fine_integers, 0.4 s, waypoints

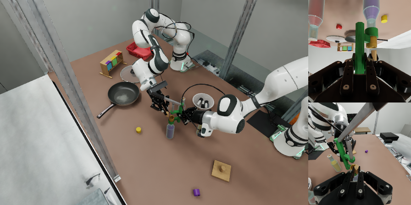R 568 -29 249, -1 83 -55, 100 0 -1, 16. L 512 25 253, 19 -86 -48, 97 23 -2, 21. Camera 1019 443 1100, -39 -52 -76, -80 61 0
56800,-2930,24876,-16285,-16216,-8616,1591,51178,2492,25327,13403,17196,-8216,2121

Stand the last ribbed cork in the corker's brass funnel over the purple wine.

55671,-1444,24943,-16058,-16374,-8490,28,51142,2558,25042,13452,17166,-8280,3
